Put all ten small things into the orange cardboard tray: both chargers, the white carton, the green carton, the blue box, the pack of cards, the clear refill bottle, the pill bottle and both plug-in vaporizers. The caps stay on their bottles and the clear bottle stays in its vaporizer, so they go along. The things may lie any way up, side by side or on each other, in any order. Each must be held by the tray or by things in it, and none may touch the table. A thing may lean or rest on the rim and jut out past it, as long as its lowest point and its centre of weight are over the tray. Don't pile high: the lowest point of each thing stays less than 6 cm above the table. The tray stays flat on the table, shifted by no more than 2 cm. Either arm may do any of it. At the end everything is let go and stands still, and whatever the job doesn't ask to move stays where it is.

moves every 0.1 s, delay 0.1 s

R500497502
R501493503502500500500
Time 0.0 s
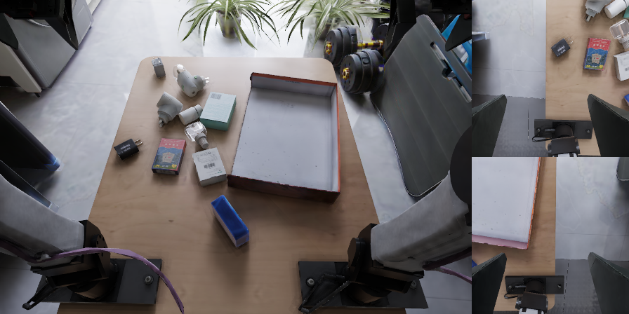C555 R572563347502587549600499498087 L434565349499589546600500501087

R495494498502499500500
R488493491502497499500
R472495481500493500500
R459497471498491500500
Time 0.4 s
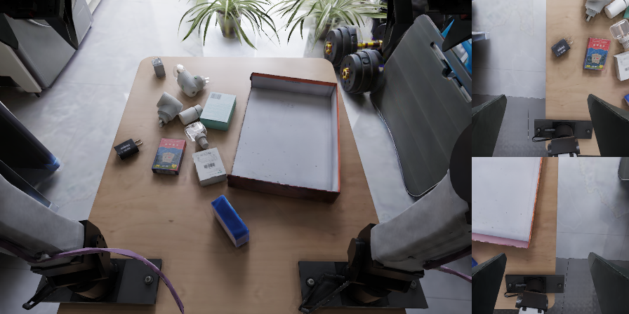C555 R568563345499588548600499503087 L434565349499589546600500501087

R448508464496489500493
R443518461496489500493
R441535459495490499485
R442545461496491499489
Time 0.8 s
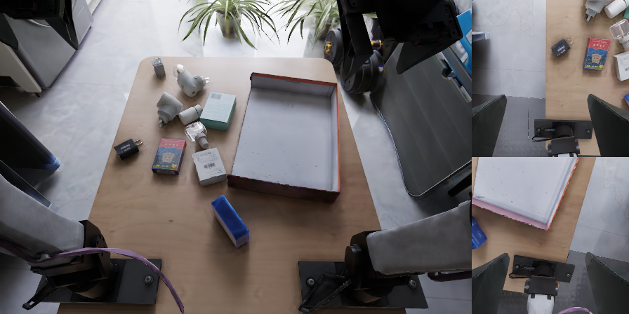C555 R547570333490591541597500523076 L434565349499589546600500501087

R443553461495493499484
R444555462494494498489
R443557463494495497489
R442559465494495496494
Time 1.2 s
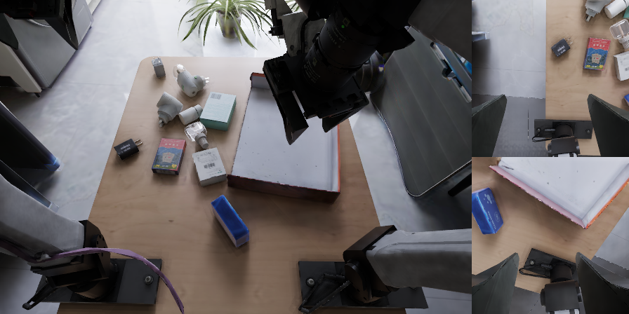C555 R526589319486594531591500542058 L434565349499589546600500501087

R444557466495495497500
R446556467495496497500
R457546473496498498500
R466537479497499498500
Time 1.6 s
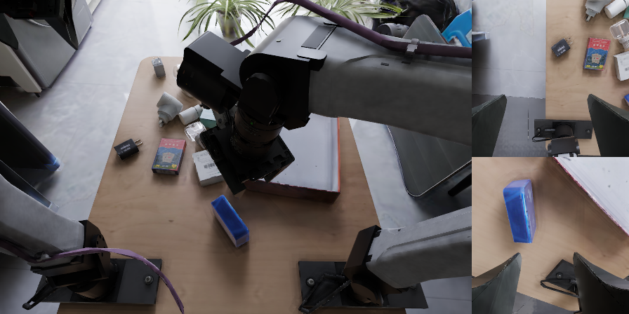C555 R508607309485596524585500552055 L434565349499589546600500501087

R481525488
R490517493
R497509498
R499504500
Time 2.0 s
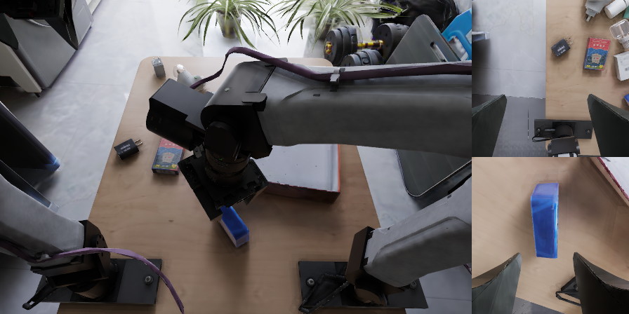C555 R501616304486597521585501553055 L434565349499589546600500501087

R499502501
R499502501
R499502501
R499502501
R499502501
R499502501
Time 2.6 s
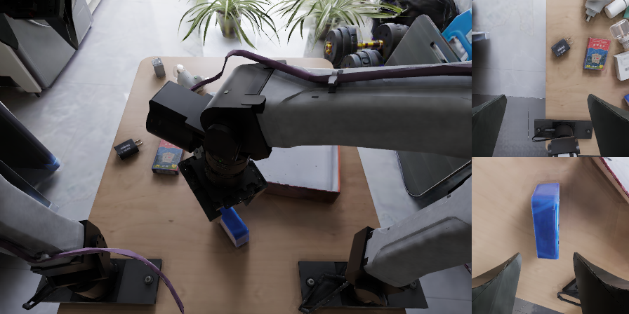C555 R501616304486597521585501553055 L434565349499589546600500501087

hold
hold
hold
hold
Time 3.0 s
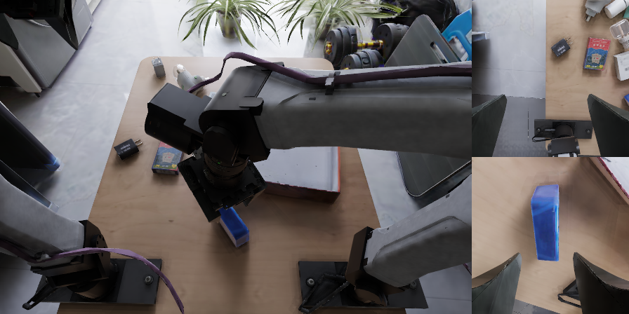C555 R501616304487597522585500552055 L434565349499589546600500501087

R501511500500499499500
R503522501499499498500
R505529500498500497500
R505529500
